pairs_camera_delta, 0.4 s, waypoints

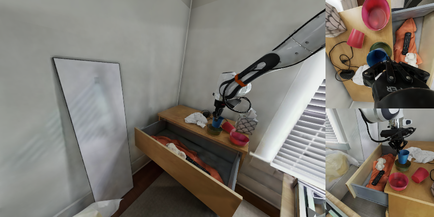R 409 86 782, 2 90 44, -76 30 -58, 3. Camera 461, 8 -93 -36

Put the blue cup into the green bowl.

position x=-7 y=+42 z=+21 rotation rx=+0.3 ry=+0.0 rz=-0.1 grip=-2
